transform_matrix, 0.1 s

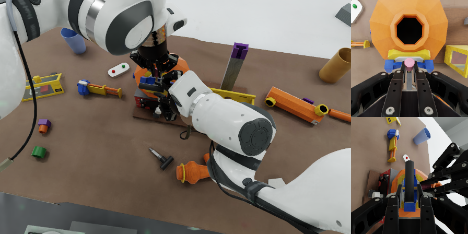R 492 114 226, 53 65 -54, 71 -1 70, 29. L 554 135 218, 10 -1 -100, -1 -100 1, 17. Camera 140 4 763, 45 8 -89, 19 -98 1
right matrix: -0.454 0.714 0.533 0.492 0.757 -0.007 0.654 0.114 0.470 0.701 -0.537 0.226; gripper: 0.029
left matrix: 0.995 -0.011 0.096 0.554 -0.010 -1.000 -0.010 0.135 0.096 0.009 -0.995 0.218; gripper: 0.017

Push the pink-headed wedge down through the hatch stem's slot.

right matrix: -0.454 0.714 0.533 0.485 0.757 -0.007 0.654 0.106 0.470 0.701 -0.537 0.233
left matrix: 0.995 -0.010 0.095 0.554 -0.010 -1.000 -0.009 0.135 0.095 0.008 -0.995 0.218; gripper: 0.000
